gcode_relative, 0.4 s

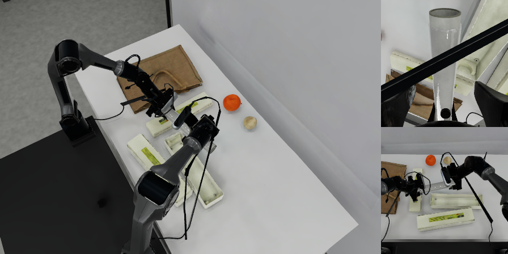R 380 -21 216, 13 45 -89, -93 -27 -27, 81. L 351 153 151, 31 -33 -89, 94 27 23, 43. Camera 85 -472 1157, 26 44 -86, 86 -52 0

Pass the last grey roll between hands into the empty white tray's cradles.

T1 G91 G1 X2.9 Y4.5 Z-12.2 A0.0 B0.0 C0.0 S79.6
T2 G91 G1 X-2.4 Y-12.9 Z13.5 A-1.8 B-1.4 C-1.0 S0.0
